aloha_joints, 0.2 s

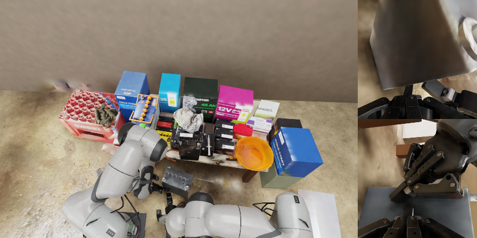R joints 85 90 2 -87 -108 99 88, 264 140 97, 96 24 -17, 17 -1 98, 0. L joints -27 70 9 -130 -130 120 143, 273 168 76, 11 -66 -74, -53 -67 52, 0. Camera -87 36 1490, 55 4 -83, 6 -100 -1
[-0.464, 1.223, 0.158, -2.268, -2.271, 2.086, 2.489, 0.00, 1.484, 1.573, 0.042, -1.510, -1.887, 1.722, 1.532, 0.00]

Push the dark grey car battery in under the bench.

[-0.443, 1.208, 0.153, -2.251, -2.315, 2.065, 2.485, 0.00, 1.447, 1.564, 0.024, -1.515, -1.875, 1.722, 1.547, 0.00]
